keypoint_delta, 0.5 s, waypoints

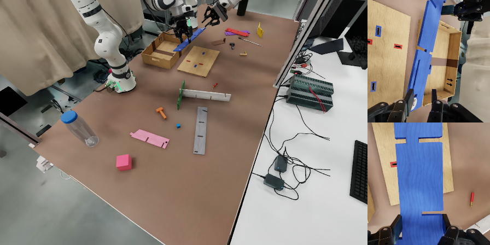R 2 623 1153, 25 95 -17, 82 -30 -49, 64. L 143 565 1302, -69 70 18, -68 -71 18, 32. Camera 858, -2 81 59, 100 2 0

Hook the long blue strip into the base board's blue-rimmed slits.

R510516566632454464557446527 L500500500497496501504503499
